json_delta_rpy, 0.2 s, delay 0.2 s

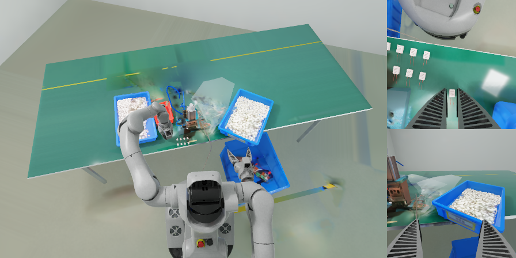R 332 -256 172, 92 1 -38, 2 -100 2, 119. L 528 207 15, 0 0 -100, -33 95 0, 19. Camera -187 48 1417, 48 -2 -87, -5 -100 -1

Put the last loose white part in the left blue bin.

{"left": {"rotation": {"roll": 0.0, "pitch": -0.1, "yaw": -0.3}, "grip": 0.10}}
